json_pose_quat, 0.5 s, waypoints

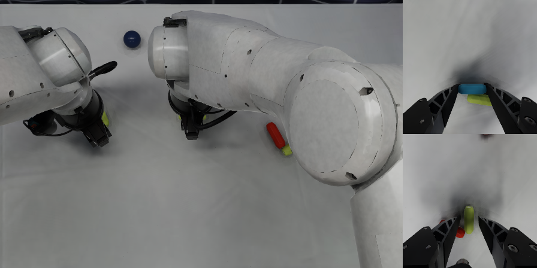R 455 23 16, 1 0 -100, -100 0 -1, 36. L 431 201 15, -1 -1 -100, 81 59 -1, 51. Camera 148 -4 847, 31 1 -95, 0 -100 -1
{"right": {"position": [0.455, 0.023, 0.016], "rotation": [0.002, -0.709, 0.705, -0.002], "gripper": 0.036}, "left": {"position": [0.431, 0.201, 0.015], "rotation": [0.002, -0.453, -0.891, 0.005], "gripper": 0.051}}

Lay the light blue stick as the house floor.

{"right": {"position": [0.447, -0.011, 0.055], "rotation": [-0.001, -0.641, 0.768, -0.002]}, "left": {"position": [0.422, 0.166, 0.053], "rotation": [0.000, -0.362, -0.932, 0.002], "gripper": 0.040}}
